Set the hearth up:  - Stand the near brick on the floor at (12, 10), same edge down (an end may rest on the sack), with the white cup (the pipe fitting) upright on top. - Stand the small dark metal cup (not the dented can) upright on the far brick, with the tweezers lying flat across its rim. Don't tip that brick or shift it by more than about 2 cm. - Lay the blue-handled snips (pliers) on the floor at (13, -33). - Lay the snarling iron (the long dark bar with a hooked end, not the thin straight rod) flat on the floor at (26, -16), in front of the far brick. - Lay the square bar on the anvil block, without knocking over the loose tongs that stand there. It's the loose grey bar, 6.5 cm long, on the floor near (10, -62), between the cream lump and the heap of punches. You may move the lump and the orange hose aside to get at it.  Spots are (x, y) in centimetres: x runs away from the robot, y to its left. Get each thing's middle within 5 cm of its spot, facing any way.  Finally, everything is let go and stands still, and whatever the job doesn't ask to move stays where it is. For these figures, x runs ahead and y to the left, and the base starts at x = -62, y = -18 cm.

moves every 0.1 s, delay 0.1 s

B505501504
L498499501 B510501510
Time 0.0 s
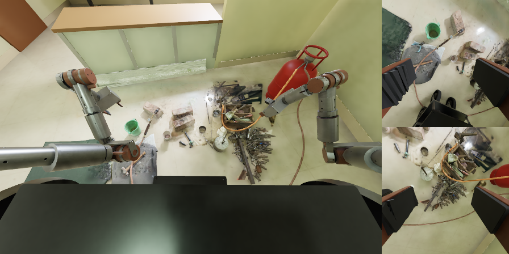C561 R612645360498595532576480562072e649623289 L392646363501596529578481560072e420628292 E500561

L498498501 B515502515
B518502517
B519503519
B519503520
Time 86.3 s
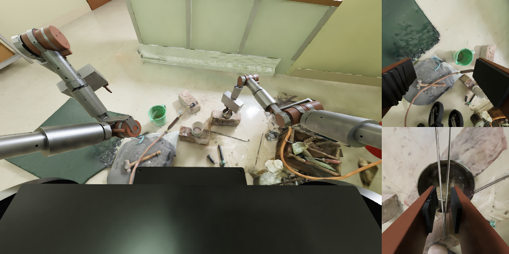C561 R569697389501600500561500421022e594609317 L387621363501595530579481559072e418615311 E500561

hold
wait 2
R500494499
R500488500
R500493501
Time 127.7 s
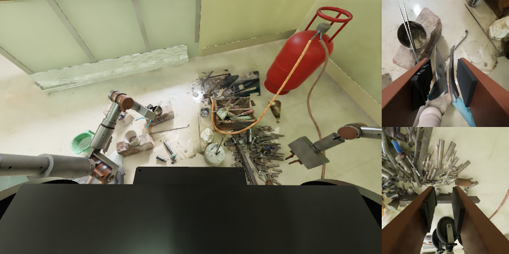C562 R646682290480597485529491405020e697552267 L442673365530592526579492439030e396639280 E500561

B498491484
B498494490
B499497495
hold
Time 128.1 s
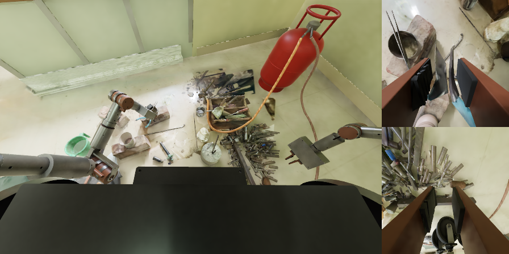C561 R645677292480597485529491405020e696548268 L441668366530592526579492439030e395634281 E500561

hold
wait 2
L505503500501502499490e500500499
L519511501501506498490e501500500
L536522500502511498490e503500501
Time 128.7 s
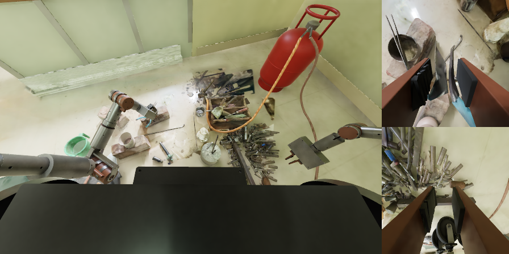C561 R645677292480597485530491405020e696548268 L443669367531591527578492437030e395634281 E500561

L549532497503516497490e505500501
L558540491504519496490e506500501
L562545485504520495490e507500500
L561548478504520495490e508500501
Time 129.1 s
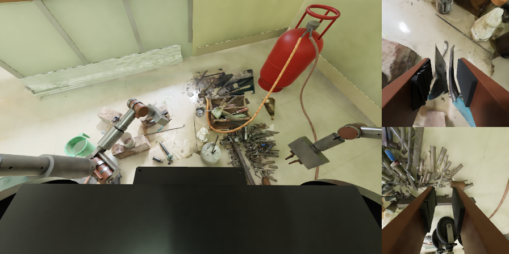C561 R645677292480597485529491405020e696548268 L466684365543587523559492419030e397634282 E500561

L556548474505518495490e507500500
L548547472505516496490e507500500
L538543472505514497490e507500500
L528535475505511497490e505500500
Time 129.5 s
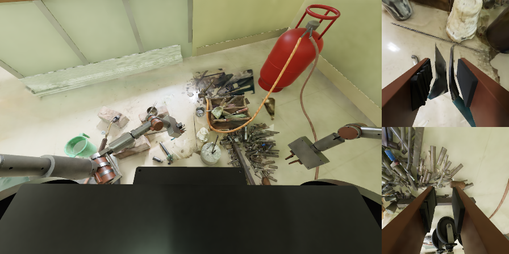C561 R645677292480597485529491405020e696548268 L489704354555582517535496406030e400634282 E500561

L518527480503507498490e504500500
L509517488501504500490e503500500
L503506496e501500500
hold
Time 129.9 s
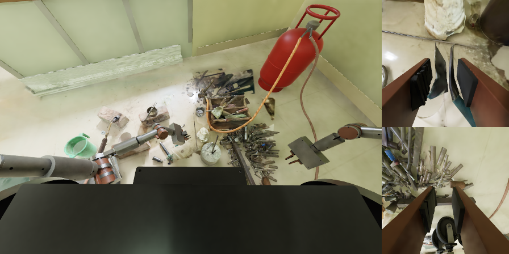C561 R645677292480597485529491405020e696548268 L496714347558580515526499403030e402634282 E500561

hold
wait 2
L500506500
L500512500
L500514500
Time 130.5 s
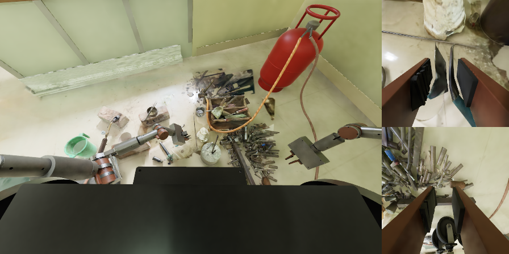C561 R645677292480597485529491405020e696548268 L496716347558580515525499403031e402634282 E500561

L500513500
L500512500
L500511500
L500508500e498498507
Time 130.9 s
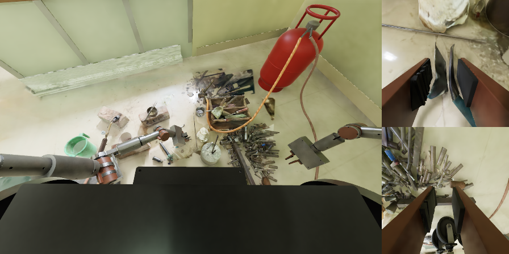C561 R645677292480597485529491405020e696548268 L496721346558580515525499403031e404633283 E500561

L500506500e497497507
L499504500501500500521
L499502499500500500521
L500501499500500500514
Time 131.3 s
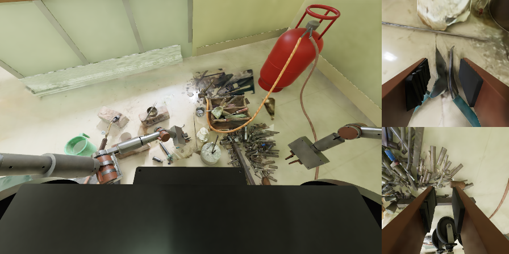C561 R645677292480597485529491405020e696548268 L497723347559579515526500403043e404633285 E500561

hold
hold
hold
L498494499
L497488499
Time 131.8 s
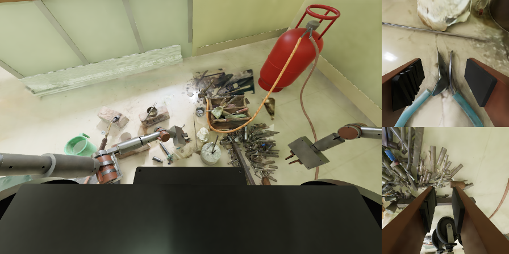C561 R645677292480597485529491405020e696548268 L497722347559579515526500403051e404633285 E500561

L497488499
L496488499
L496487499
L497487499e489500502
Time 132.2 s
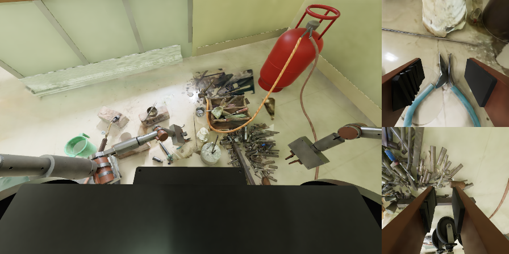C561 R645677292480597485529491405020e696548268 L496716346559579516526500403051e400634283 E500561

L497487500e489500502
L495488499
L496487500
L497488499
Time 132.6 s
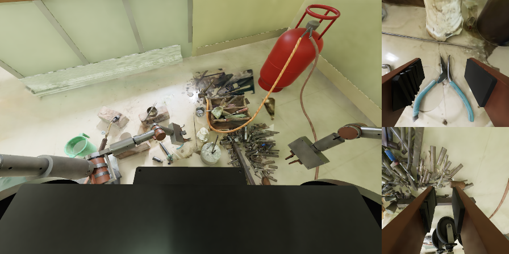C561 R645677292480597485529491405020e696548268 L494711346559579515525500403051e396634283 E500561

L497487499
L496487499
L498493500
hold
